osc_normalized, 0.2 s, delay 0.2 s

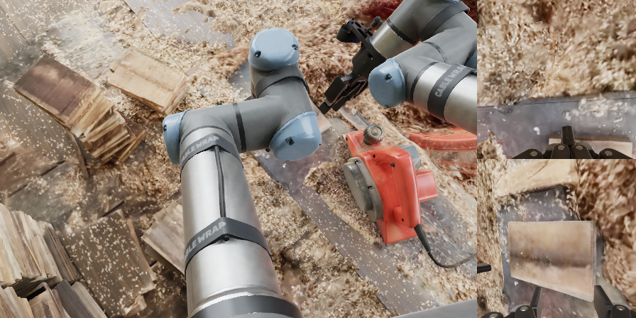R 597 36 65, -27 51 -82, 38 -72 -57, 53. L 515 185 54, -9 -5 -99, 88 46 -10, 0. Camera 194 281 811, 37 -3 -93, -9 -100 0

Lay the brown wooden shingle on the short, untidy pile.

[0.034, 0.033, -0.032, 0.000, 0.000, 0.000, -0.19, 0.045, 0.027, -0.040, 0.000, 0.000, 0.000, 1.00]
